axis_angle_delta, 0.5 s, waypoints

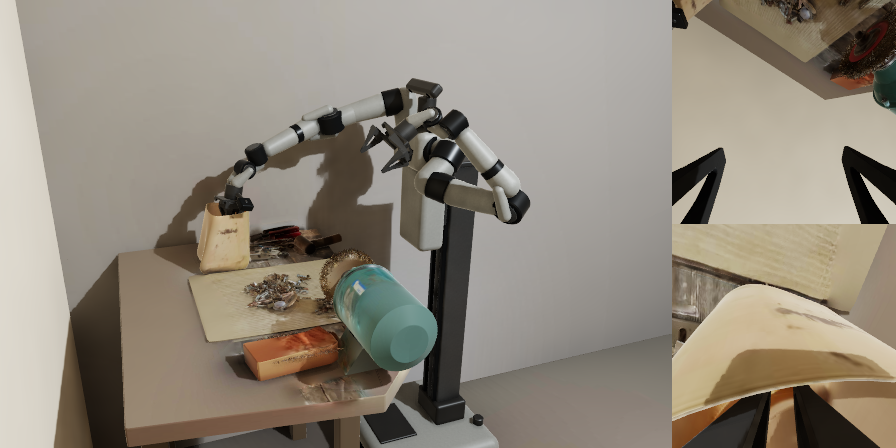R 626 -114 143, 21 9 -97, 94 25 23, 17. L 279 255 419, 79 -1 -61, -32 84 -44, 89. Camera 918 1698 806, -32 -88 -34, -94 34 0

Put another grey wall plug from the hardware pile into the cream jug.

right position: -2.0 -0.7 10.2; rotation: 0.27 -0.88 0.39 0.5; gripper: 1.6
left position: 0.0 0.0 0.0
